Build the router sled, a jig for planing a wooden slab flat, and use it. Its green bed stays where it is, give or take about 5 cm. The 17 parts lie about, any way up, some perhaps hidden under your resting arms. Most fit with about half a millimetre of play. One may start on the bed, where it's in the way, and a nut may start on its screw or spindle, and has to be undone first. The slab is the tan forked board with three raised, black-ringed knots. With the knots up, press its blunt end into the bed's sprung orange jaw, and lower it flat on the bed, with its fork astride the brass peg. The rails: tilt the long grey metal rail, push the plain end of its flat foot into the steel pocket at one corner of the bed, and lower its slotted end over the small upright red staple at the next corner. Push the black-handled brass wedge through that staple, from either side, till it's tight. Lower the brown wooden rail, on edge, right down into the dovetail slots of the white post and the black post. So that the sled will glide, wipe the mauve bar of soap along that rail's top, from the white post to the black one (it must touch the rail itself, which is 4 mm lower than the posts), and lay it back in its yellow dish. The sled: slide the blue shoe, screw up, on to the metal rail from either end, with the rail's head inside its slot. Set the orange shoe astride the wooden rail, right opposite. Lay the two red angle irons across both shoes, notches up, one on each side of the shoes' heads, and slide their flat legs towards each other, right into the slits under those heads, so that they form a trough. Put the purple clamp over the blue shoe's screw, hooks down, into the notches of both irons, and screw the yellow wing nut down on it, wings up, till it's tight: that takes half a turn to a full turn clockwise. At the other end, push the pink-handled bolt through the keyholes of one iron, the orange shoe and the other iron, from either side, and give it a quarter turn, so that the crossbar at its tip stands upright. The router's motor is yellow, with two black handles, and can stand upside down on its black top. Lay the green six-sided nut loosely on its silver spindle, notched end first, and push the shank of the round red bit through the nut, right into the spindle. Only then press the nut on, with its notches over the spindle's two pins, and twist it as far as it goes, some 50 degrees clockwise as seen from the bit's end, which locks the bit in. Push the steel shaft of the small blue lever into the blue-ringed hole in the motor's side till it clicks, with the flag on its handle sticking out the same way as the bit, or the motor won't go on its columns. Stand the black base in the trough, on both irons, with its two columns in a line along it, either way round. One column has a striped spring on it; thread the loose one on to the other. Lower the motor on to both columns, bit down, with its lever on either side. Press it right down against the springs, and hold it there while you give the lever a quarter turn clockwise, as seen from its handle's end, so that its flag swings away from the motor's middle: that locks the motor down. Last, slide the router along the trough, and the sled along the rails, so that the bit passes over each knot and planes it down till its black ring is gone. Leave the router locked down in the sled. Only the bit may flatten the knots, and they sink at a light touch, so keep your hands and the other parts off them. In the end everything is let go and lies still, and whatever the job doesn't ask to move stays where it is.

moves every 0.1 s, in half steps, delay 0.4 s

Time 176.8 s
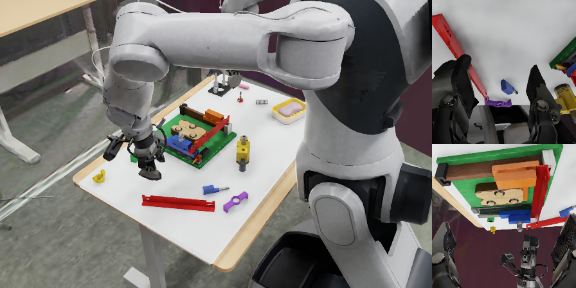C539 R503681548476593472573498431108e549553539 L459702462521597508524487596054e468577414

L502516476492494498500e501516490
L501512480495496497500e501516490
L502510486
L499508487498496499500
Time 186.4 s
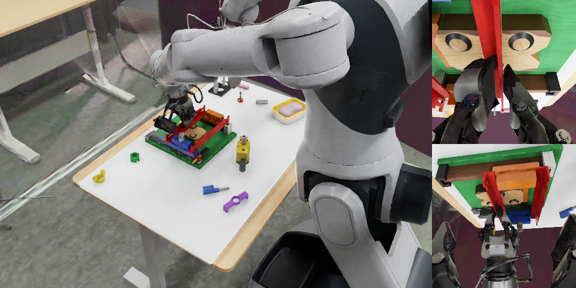C539 R504681548476593472573498431108e546554535 L476705527514597521419499558003e489602449

L513502489
L516502488
L516502488
L500500500
L500500500
hold
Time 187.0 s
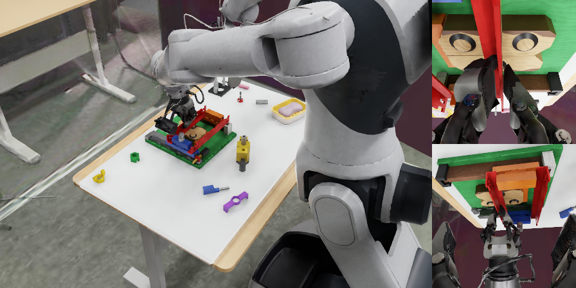C539 R504681548476593472573498431108e546554535 L477705526514597522418499558003e487601448

hold
hold
hold
L498500501
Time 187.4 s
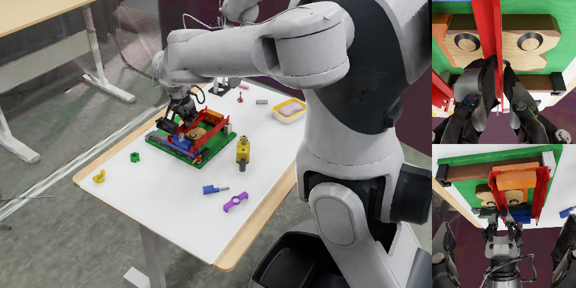C539 R504681548476593472573498431108e546554535 L478705525514597521419499558003e487601447

L495500503
L498500499
L505502495
L506500493
L509502490
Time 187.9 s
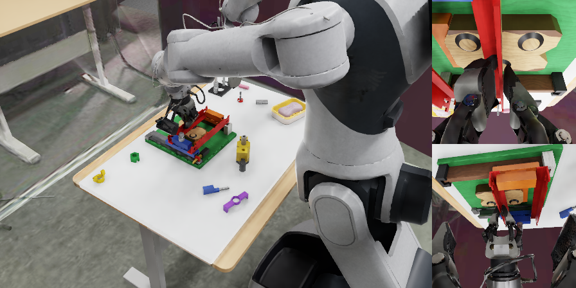C539 R504681548476593472573498431108e546554535 L478705525514597521419500558003e487601447

L511502490
L511502490
L508502494
L503502497
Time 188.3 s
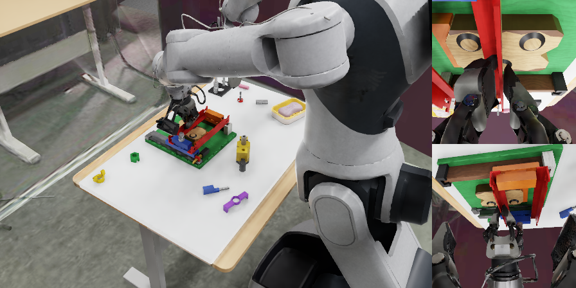C539 R504681548476593472573498431108e546554535 L478705525514597521419499558003e486601447

L503502497
L503502497
hold
hold
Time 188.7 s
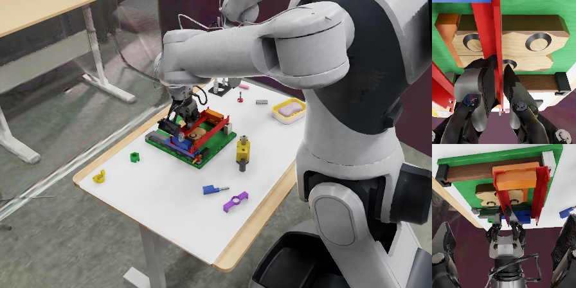C539 R504681548476593472573498431108e546554535 L480705524514597521419499558003e485600445

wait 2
L500502500
L495502503
L500502500
L505504495
L506502493
L505502495
L503502497
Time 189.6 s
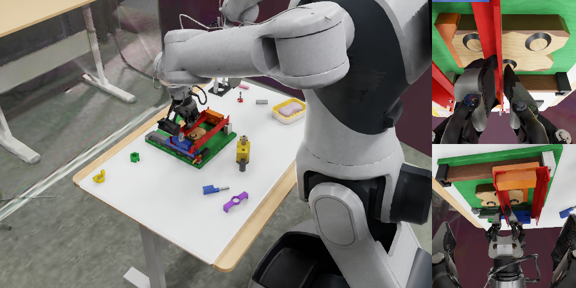C539 R504681548476593472573498431108e546554535 L479705524515597521419499558003e485601446

L503502497
L503502497
L503502497
L503502497
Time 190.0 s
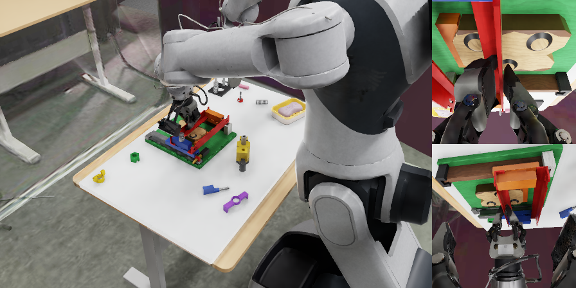C539 R504681548476593472573498431108e546554535 L480705524514597521419499558003e485600445

L503502497
L503502497500500500524
L503502497500500500524
L501502498500500500519
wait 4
L495474495
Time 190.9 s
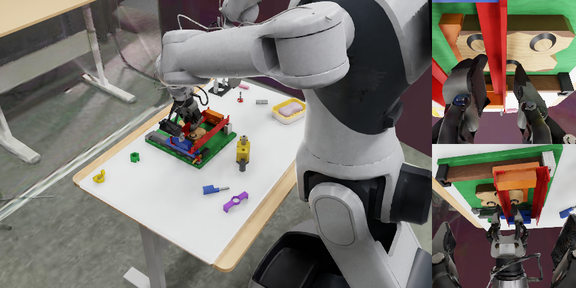C539 R504681548476593472573498431108e546554535 L481705524514597521419499558025e484600445

L492448490
L505448489492500508540
L520468489486500513540
L536480491485504510540e502504501
L518488494492502506540e503514495
L521496499495500503538
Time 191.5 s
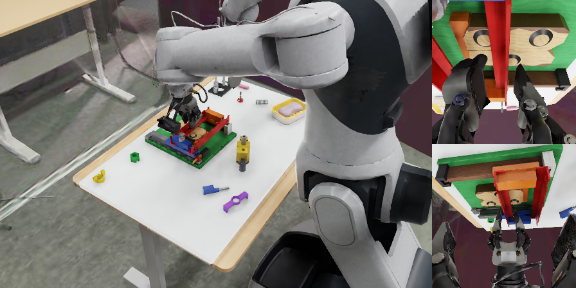C539 R504681548476593472573498431108e546554535 L479701521512597519418499557032e481597442

L517500492490500506524
L522500495490502506509
L518500496493502504500e507514504
L514500495495502505500e508518500
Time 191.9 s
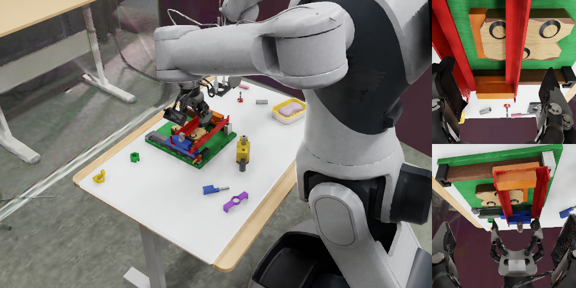C539 R504681548476593472573498431108e546554535 L483697519506599511419498558089e481597442

L520500495495500503500
L518500494493500504500
L513498499
L508500502
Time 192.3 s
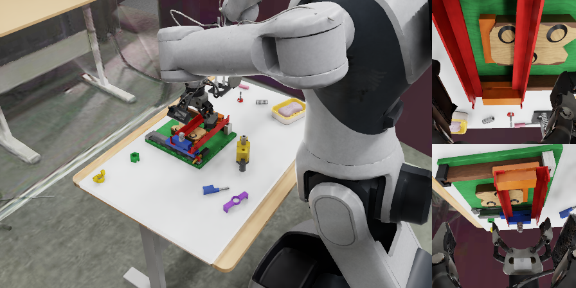C539 R504681548476593472573498431108e546554535 L486698517501600504419498559105e483598444

hold
hold
hold
L500510500
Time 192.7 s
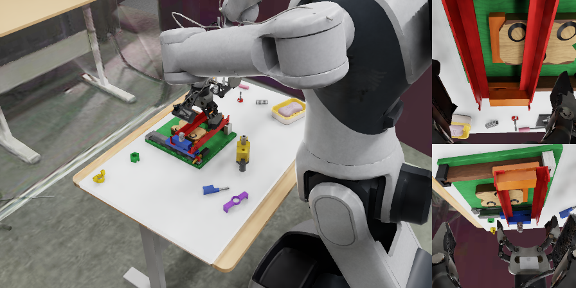C539 R504681548476593472573498431108e546554535 L488698517499600501419499559105e484599445

L499522502
L500528500
L500528500
L497518503500502500494
L495506505500502500494e508514502
L495500505500500500489e504510499
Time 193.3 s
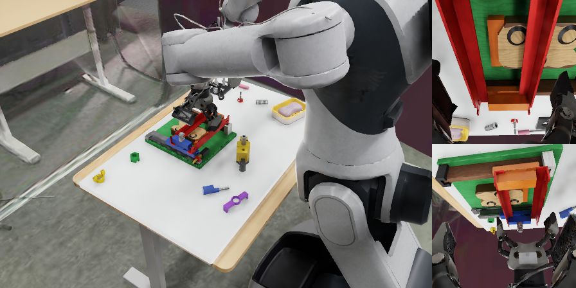C539 R504681548476593472573498431108e546554535 L488700517499600501419499559105e485600446

L501500502501498498489
L487498511500500500489
L476498521500500500489
L469498523502498501489
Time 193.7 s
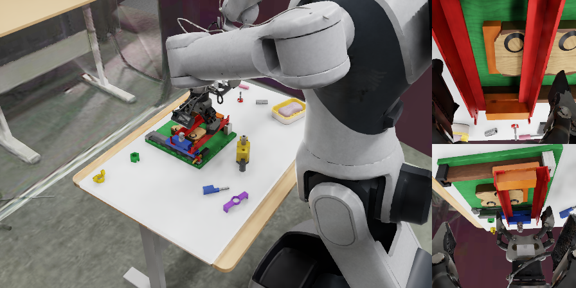C539 R504681548476593472573498431108e546554535 L487703517499600501420498560100e487603447

L474498520502498501489
L477498517500498500489
L485498510500500500489
L488498507500500500489
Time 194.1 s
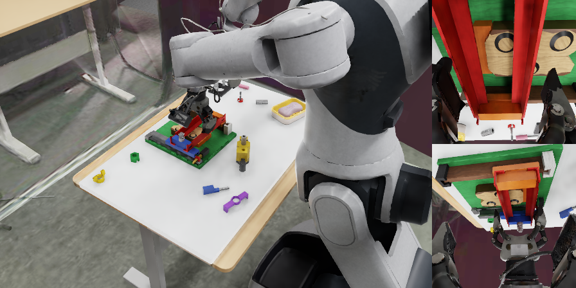C539 R504681548476593472573498431108e546554535 L485704519499600500420499560085e489603449

L487500509500500500489
L487500511501498502494
L487500509501498502494
L487500509500500500494
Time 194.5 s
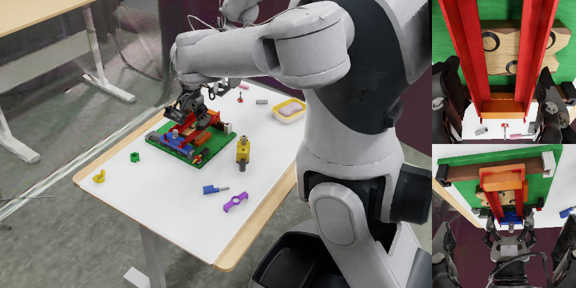C539 R504681548476593472573498431108e546554535 L481703522500600500420499560074e492603452

L490500508500500500504
L493500502
hold
hold
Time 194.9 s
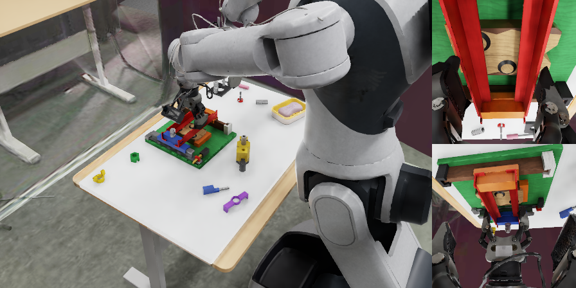C539 R504681548476593472573498431108e546554535 L479703524499600501420499559074e494603454

hold
L498500501500500500514
L498500501500500500511
L498500499500500500508
hold
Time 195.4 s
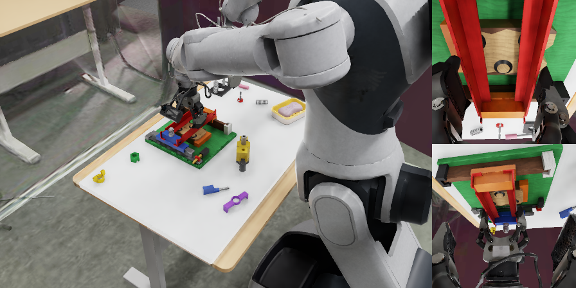C539 R504681548476593472573498431108e546554535 L478703524499600501420499559073e496603456

hold
hold
L502482501
L502466501
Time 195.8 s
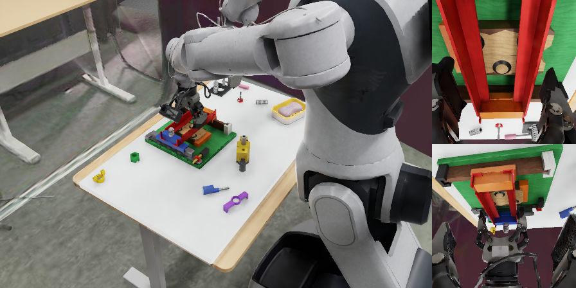C539 R504681548476593472573498431108e546554535 L478703524499600500419499559083e495603456

L499452504
L499450504
L499468504
L499486504
L499496502
L499496502
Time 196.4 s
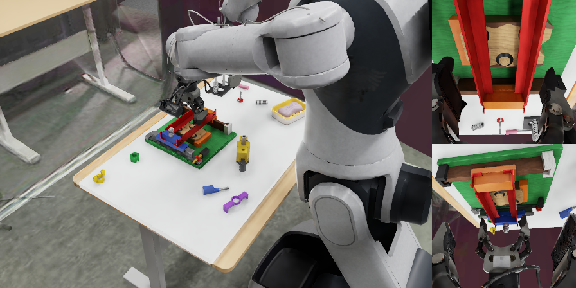C539 R504681548476593472573498431108e546554535 L478697524499600500419500559083e491601453

L499496502
L499496504
L499496504
L499496504
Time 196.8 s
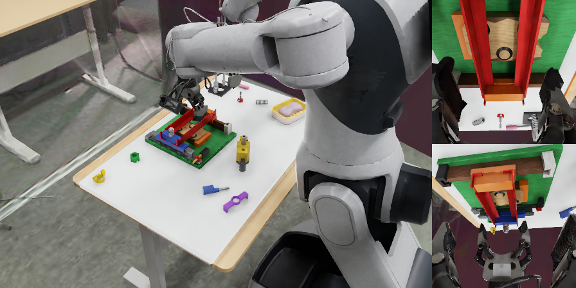C539 R504681548476593472573498431108e546554535 L478695524499600500420499559083e490599452

L499496502
L499496502
L499496502
L497496503
L497496503
L499496504
L499496504
L499496504
L499496504
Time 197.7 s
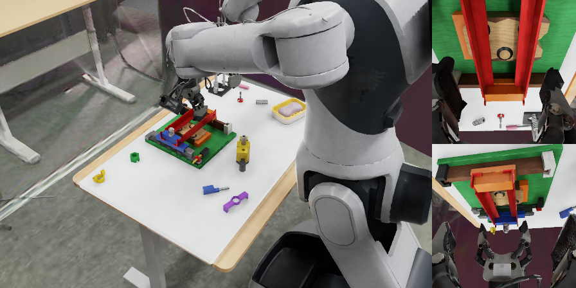C539 R504681548476593472573498431108e546554535 L478695524499600500420499559083e489599452

L499496504
L499496504
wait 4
L513502473499502502494
L527502445497504503494
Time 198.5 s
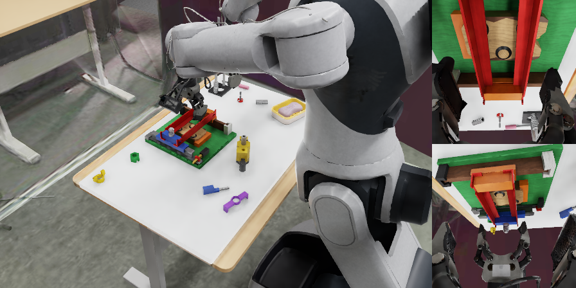C539 R504681548476593472573498431108e546554535 L478694524499600500420499559083e489599451

L530504431495506505489
L532502434495508505489
L532504432495508505489e473512445
L530504433495506503489e478512449
L538510434496506501489
L536514433493506502491
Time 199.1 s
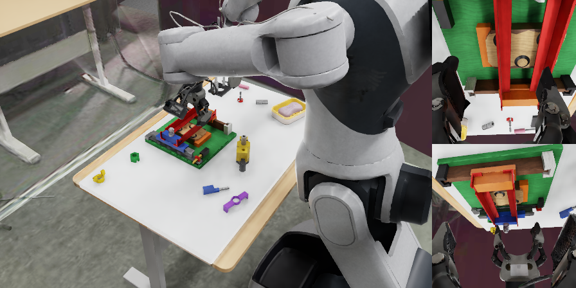C539 R504681548476593472573498431108e546554535 L483695515497600499421498561074e483598443

L535518431493506502495
L532516432495506505500
L533516428495506505500
L537516431493508502500
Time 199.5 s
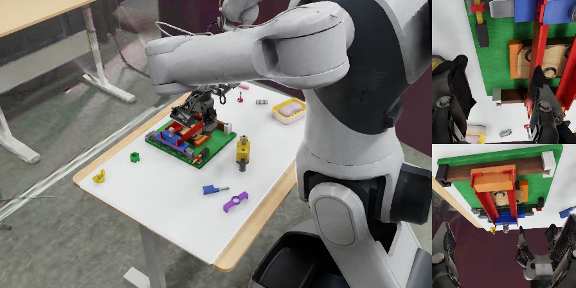C539 R504681548476593472573498431108e546554535 L489695502493600496423497564059e478599434

L535516431493506502500
L535516431495506503500e491492481
L535516431493506502500e491490485
L530512431493508504500
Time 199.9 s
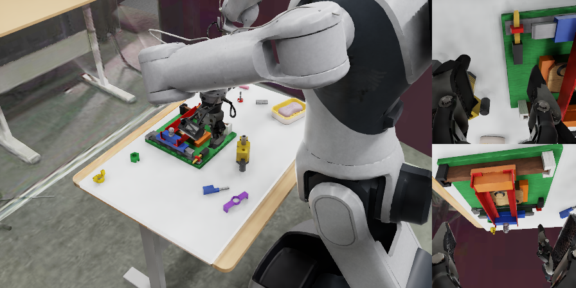C539 R504681548476593472573498431108e546554535 L495698490490599493426497567056e476600428

L530512431495506505500
L532514432495506503500
L535516431493506502500
L535516429493506504500e499498496
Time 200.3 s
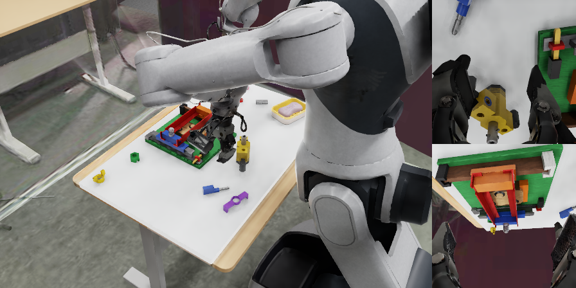C539 R504681548476593472573498431108e546554535 L501700477488599490428498570056e474599423

L534514434493506502500e498494501
L519506459498506501500
L514504469498504501500
L515506467
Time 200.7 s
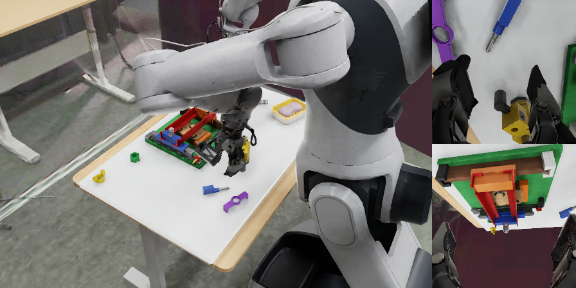C539 R504681548476593472573498431108e546554535 L507703464484598488431498572056e474600420

L517508465498502501500e501492513
L514506469498502501500e499488518
L508502477498504501500
L507502481
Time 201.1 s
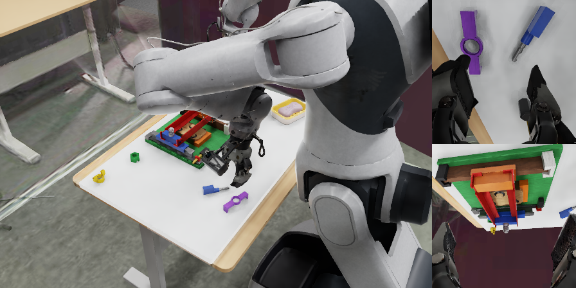C539 R504681548476593472573498431108e546554535 L511704457482597486433498574056e473600420

L508504484498502501500
L509504482e502492517
L511504482e501490521
L506502485498504501500
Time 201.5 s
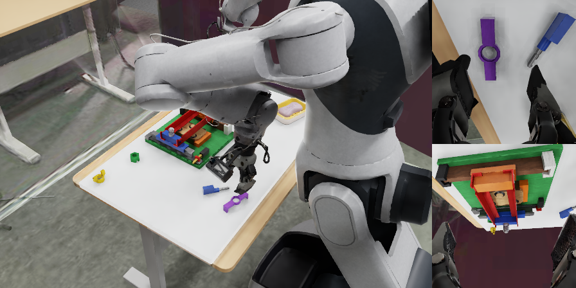C539 R504681548476593472573498431108e546554535 L513705452481597485434499575056e473598422

L503502488
L502500494
L501500496
L501500496
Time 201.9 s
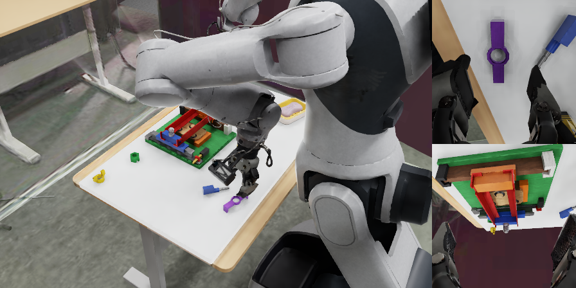C539 R504681548476593472573498431108e546554535 L515706449480597484434499575056e474597424

L501500496
L501500496
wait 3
L504518501
L505532503
L506526502
L502522501
L500524500
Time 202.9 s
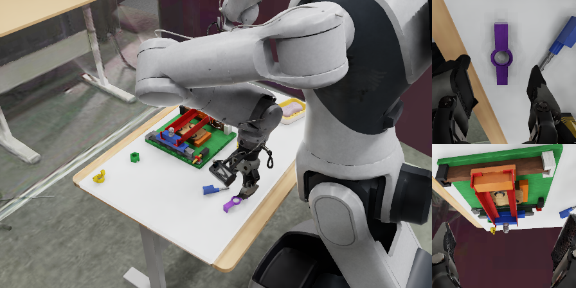C539 R504681548476593472573498431108e546554535 L515707448480597484435499576056e474598425

L501520498
L501516498e505500514
L501514498e505500514
L494512498
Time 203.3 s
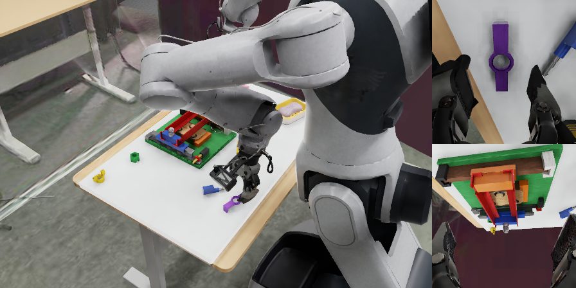C539 R504681548476593472573498431108e546554535 L515711449480597484435499576056e475601426

L494514498
L498516499
L499516498
L501510498
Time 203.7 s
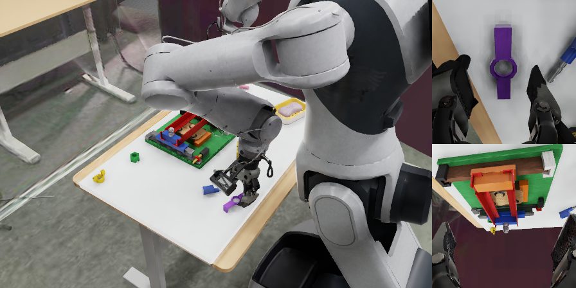C539 R504681548476593472573498431108e546554535 L515714448480597484435499576056e476602427

L501504498500500500460
L502502501500500500460
L502502501500500500460
L502502501500500500471
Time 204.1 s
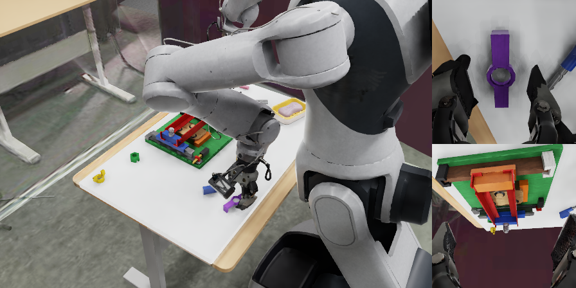C539 R504681548476593472573498431108e546554535 L515717448480597484435499576056e477603427

L502502501500500500471
L502502501500500500471
hold
hold
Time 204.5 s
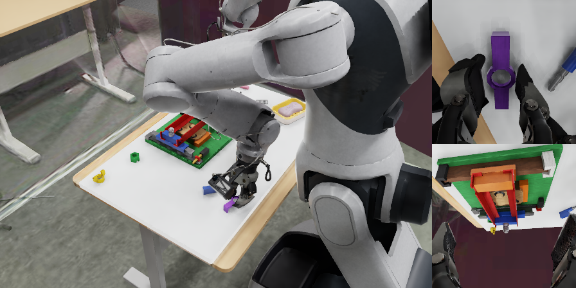C539 R504681548476593472573498431108e546554535 L515717447480597484435499576030e477603427

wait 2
L499474502
L497446503500502500490
L478442527502514501490
L463454546502528501490
L466470543502522501490
L466474545502522501490
L460474549502530501490
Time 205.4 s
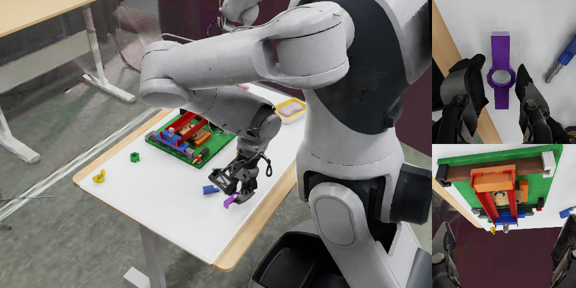C539 R504681548476593472573498431108e546554535 L514711448479596484437500578030e475599427

L464480542501522502490
L465480540501520502490
L460476549500528500490
L462480542501522502490
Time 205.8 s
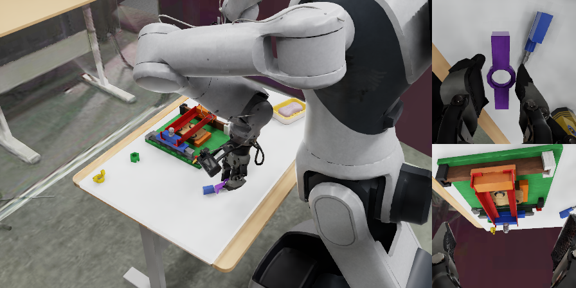C539 R504681548476593472573498431108e546554535 L508705455477597488453500588030e473591429

L462480542501522502490e496478499
L461478546500530500490e496474499
L464480542504518501490
L462478542502520501490
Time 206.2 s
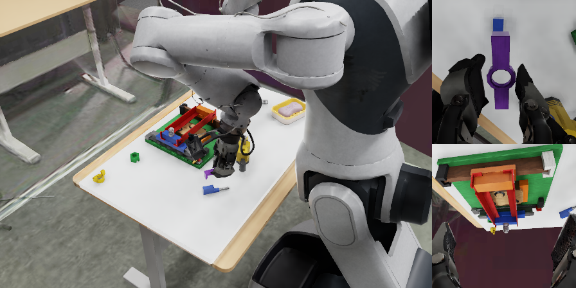C539 R504681548476593472573498431108e546554535 L501701464475597492469500595029e473585432

L461476548500530500490
L460478541503520503490
L463480538501520502490
L459478545500530500490
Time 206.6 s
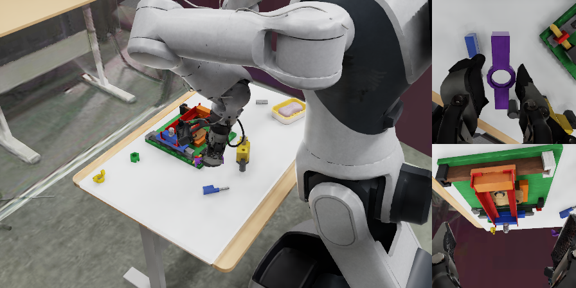C539 R504681548476593472573498431108e546554535 L495698471475597497486500599029e472580432

L463478540501520502490
L463478538499520502490
L461478548500530500490
L460478541501520502490
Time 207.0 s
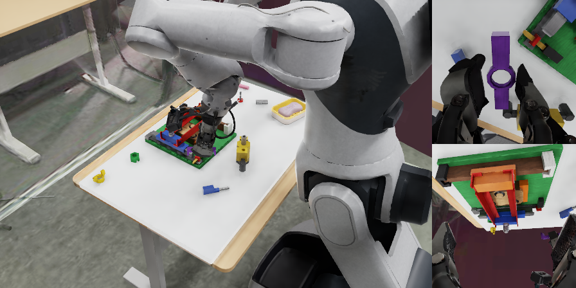C539 R504681548476593472573498431108e546554535 L488694479475597502505499600029e472575433

L462480535499520502490
L459478545499530502490e516460527
L461478537501522502490e518462527
L462492535501520504490
